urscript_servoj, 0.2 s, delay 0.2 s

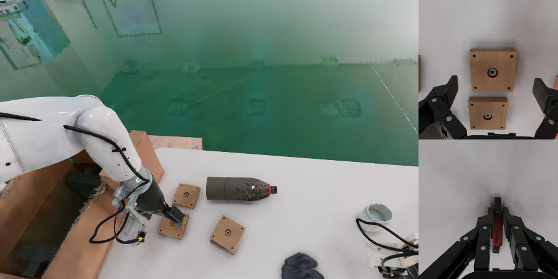R joints 114 -65 -152 55 -48 -42 9, 406 -333 14, 1 -5 -100, 100 3 0, 14. L joints -110 53 105 -68 86 71 63, 396 290 82, -1 0 -100, 4 100 0, 94. Camera 215 31 712, 61 24 -75, 24 -96 -12
servoj([1.9839, -1.1322, -2.6486, 0.9561, -0.8374, -0.7402, 0.1593]) # right
rq_move(218) # right
servoj([-1.9228, 0.9240, 1.8382, -1.1856, 1.5035, 1.2478, 1.1018]) # left
rq_move(1) # left

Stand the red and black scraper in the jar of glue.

servoj([2.0540, -1.1183, -2.6686, 1.0268, -0.8474, -0.7429, 0.1782]) # right
rq_move(255) # right
rq_move(0) # left
